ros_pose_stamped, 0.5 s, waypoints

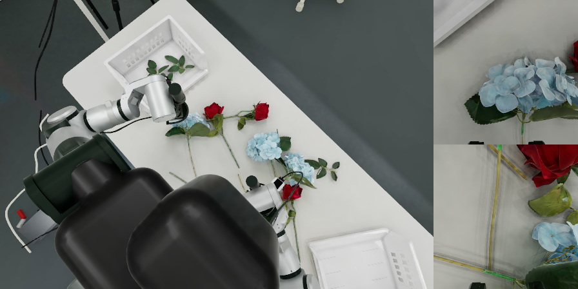R 244 -147 101, 9 -24 -97, 9 -96 25, 27. L 229 328 188, 8 8 -99, 79 -62 1, 27. Camera 153 20 1056, 13 13 -98, 72 -69 0
right_pose: {position: {x: 0.2439, y: -0.1471, z: 0.1014}, orientation: {x: 0.990, y: 0.049, z: 0.041, w: 0.124}}
right_gripper: {position: 0.0270}
left_pose: {position: {x: 0.2290, y: 0.3285, z: 0.1881}, orientation: {x: -0.898, y: -0.436, z: -0.054, w: 0.019}}
left_gripper: {position: 0.0271}

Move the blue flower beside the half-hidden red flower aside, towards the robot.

right_pose: {position: {x: 0.2438, y: -0.1325, z: 0.0861}, orientation: {x: 0.990, y: 0.013, z: 0.034, w: 0.137}}
right_gripper: {position: 0.0263}
left_pose: {position: {x: 0.2266, y: 0.2957, z: 0.1900}, orientation: {x: -0.885, y: -0.464, z: -0.042, w: 0.013}}
left_gripper: {position: 0.0257}
